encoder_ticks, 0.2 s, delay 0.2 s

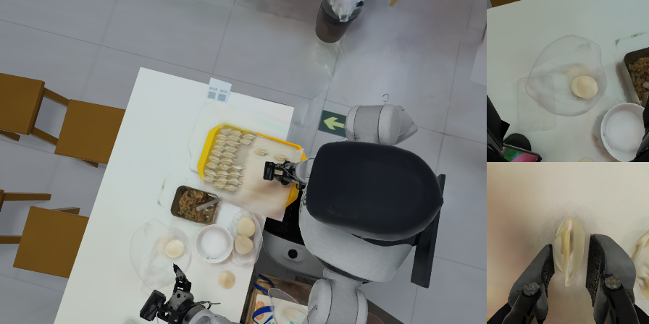R joints -119 -65 53 -130 -95 38 57, 189 -115 27, 50 6 -86, 12 -99 0, 28. L joints 81 -51 -111 -125 35 -4 -73, 461 346 352, 80 -23 -56, -27 -96 1, 120. Camera 289 85 1365, 3 -15 -99, -97 -26 1
691,1312,2649,568,971,2483,2692,28,2968,1470,785,627,2443,2003,1215,120

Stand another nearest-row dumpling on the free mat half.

721,1302,2646,518,923,2471,2792,29,2968,1470,785,627,2443,2003,1215,120
